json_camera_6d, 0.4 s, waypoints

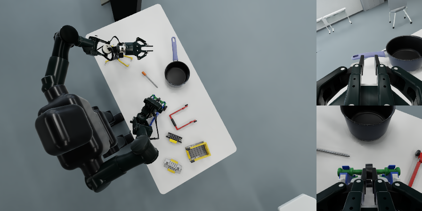R -2 -30 1390, 37 -42 83, 82 56 -9, 12. L -45 -349 1358, 95 -9 30, 5 99 15, 24. Camera 1512, 0 -14 -99
{"right": {"position": [-0.002, -0.030, 1.390], "rotation": [0.428, -0.715, -0.553, 0.823, 0.561, -0.089], "gripper": 0.012}, "left": {"position": [-0.045, -0.349, 1.358], "rotation": [0.314, 0.133, -0.940, 0.045, 0.987, 0.155], "gripper": 0.024}}

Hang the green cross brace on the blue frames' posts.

{"right": {"position": [-0.004, -0.029, 1.391], "rotation": [0.428, -0.716, -0.552, 0.823, 0.560, -0.088], "gripper": 0.027}, "left": {"position": [-0.046, -0.350, 1.358], "rotation": [0.314, 0.134, -0.940, 0.044, 0.987, 0.155], "gripper": 0.024}}
